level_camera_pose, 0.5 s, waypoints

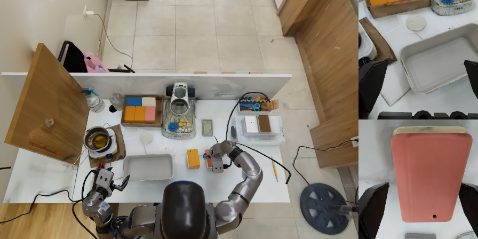R 183 1011 193, 1 100 0, -99 1 -11, 71. L -244 853 93, 35 60 72, 92 -8 -38, 82. Camera 1037, 1 93 37, 100 -1 0
R546753298501600500401501489071 L439713273535560572592492462082

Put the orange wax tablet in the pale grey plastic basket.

R535733297500600499401500489072
